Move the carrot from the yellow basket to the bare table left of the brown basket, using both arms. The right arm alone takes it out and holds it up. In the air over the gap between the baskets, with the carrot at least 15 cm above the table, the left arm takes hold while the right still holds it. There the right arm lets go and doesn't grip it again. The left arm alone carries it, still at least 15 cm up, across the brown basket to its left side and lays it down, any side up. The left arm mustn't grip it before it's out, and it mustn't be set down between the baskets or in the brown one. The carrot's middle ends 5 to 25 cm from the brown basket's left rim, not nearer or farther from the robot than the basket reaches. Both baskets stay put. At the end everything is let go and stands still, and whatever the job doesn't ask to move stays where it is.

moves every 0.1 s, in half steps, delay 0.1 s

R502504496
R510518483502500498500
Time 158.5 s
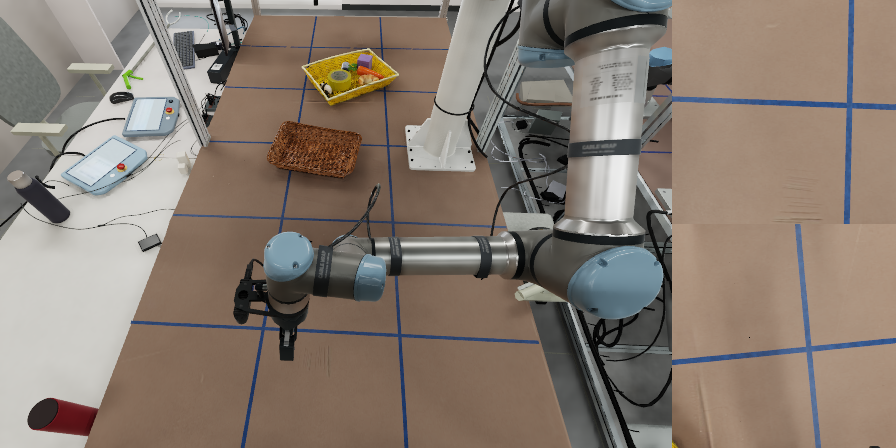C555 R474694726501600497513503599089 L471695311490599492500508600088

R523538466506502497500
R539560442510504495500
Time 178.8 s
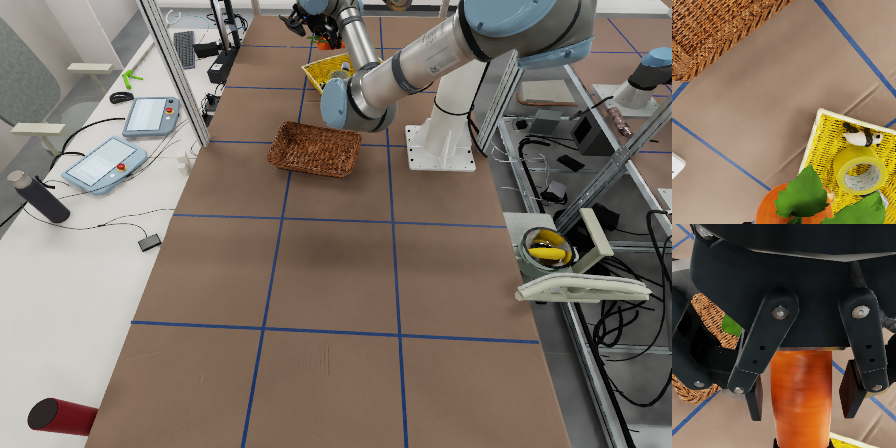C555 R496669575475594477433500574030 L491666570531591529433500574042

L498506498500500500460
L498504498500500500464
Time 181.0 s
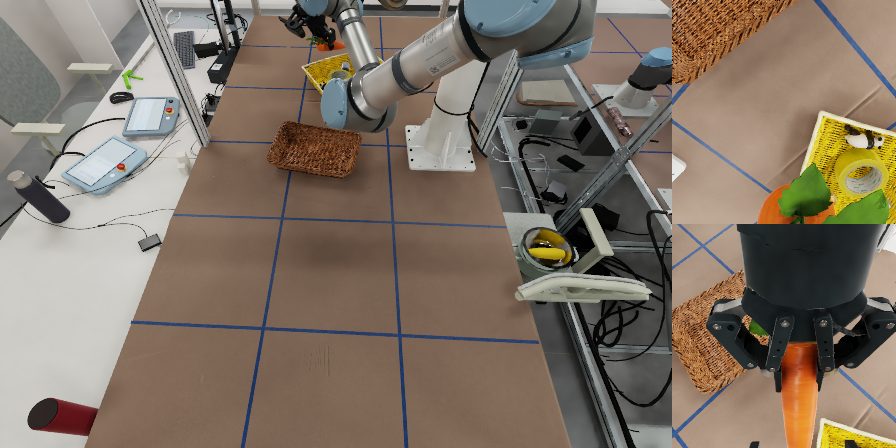C555 R500653578475594476432500574062 L490667569531591528433500574035

hold
L498502496
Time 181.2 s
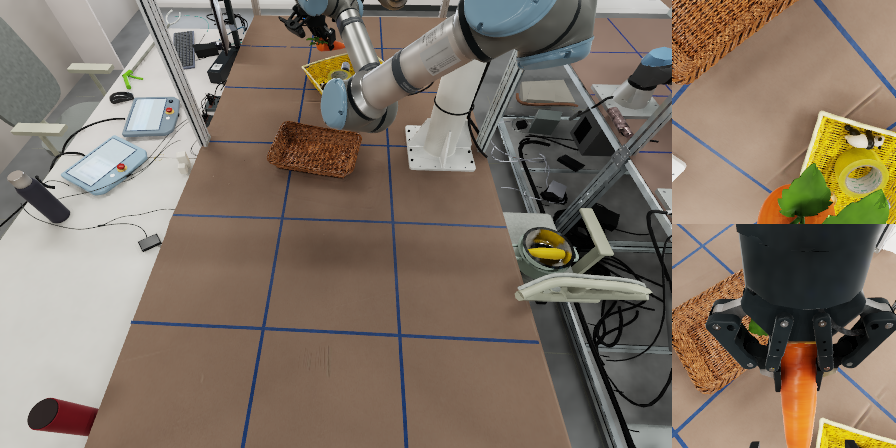C555 R500653579475594477433500574062 L490667569531591528433500574035

L491508487500502500490
L481518470498504498490
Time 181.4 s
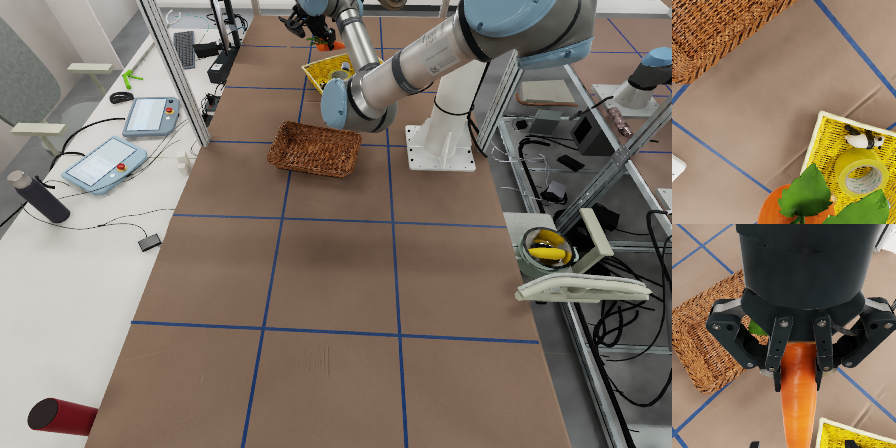C555 R500653579475594477433500574062 L490667569531591528433500574035

L467532447494508497490
L453548422491510495490
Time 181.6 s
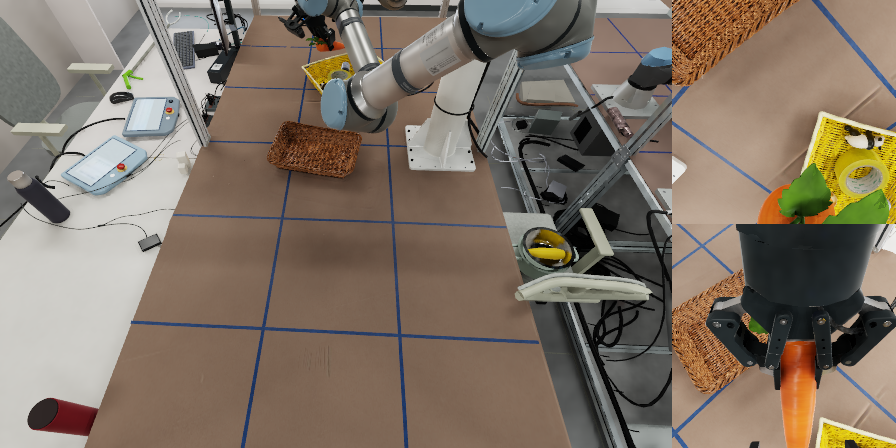C555 R500653579475594477433500574062 L489668568532591527434500575035

L443560401489514493490
L432570378489516493490
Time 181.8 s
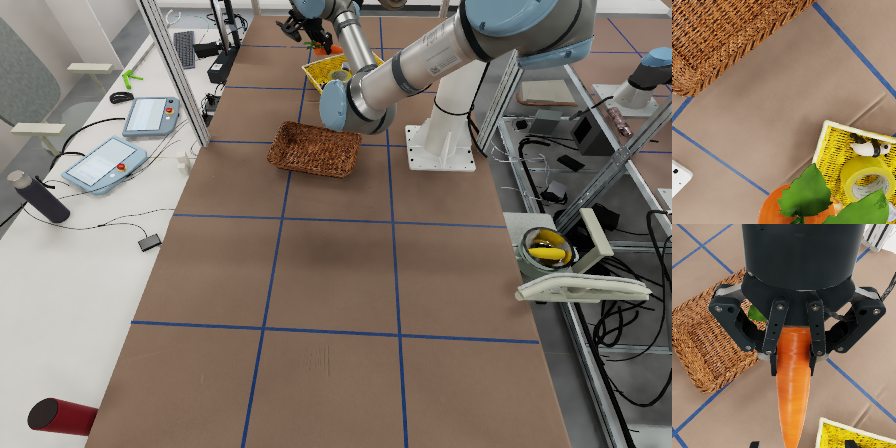C555 R500653579475594477433500574062 L487670565533591525435502576035

L424576358487520489490
L419580339489520487490
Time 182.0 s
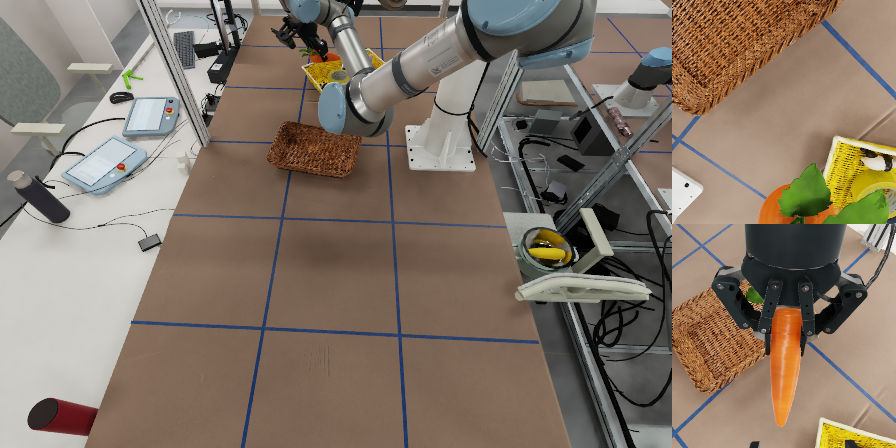C555 R500653579475594477433500574062 L482675556535591521439505579035

L415580323491522485490
L414578309492520483490
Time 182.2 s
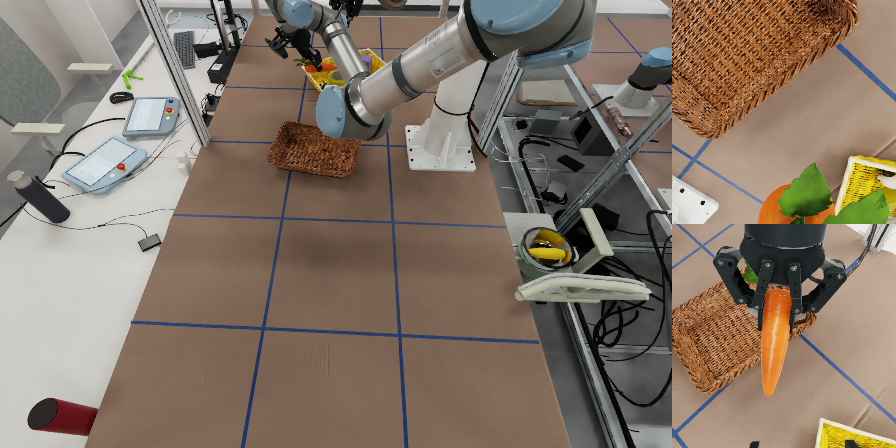C555 R500652579475594476433500574062 L477680546539591517443509582035

L417576297496520478490
L420572287498518478490
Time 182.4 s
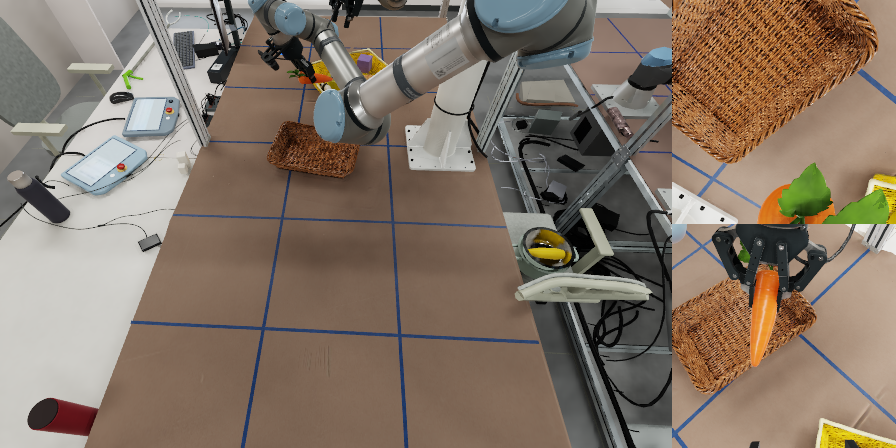C555 R500652579475594476433500574062 L473683538542590515446511583035

L423566280502516476490
L429558278506514475490
